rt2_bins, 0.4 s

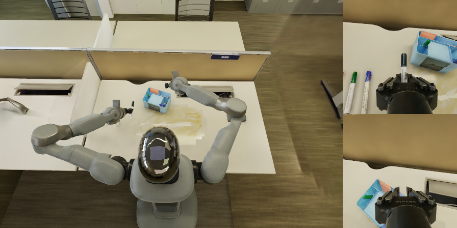R 682 4 200, 57 28 -77, 26 -95 -16, 19. L 514 272 116, 59 -20 -79, -10 -98 17, 15. Camera -167 -44 1301, 48 1 -88, 2 -100 0

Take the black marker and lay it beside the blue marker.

0 147 91 109 117 130 124 217 120 155 92 154 160 140 255
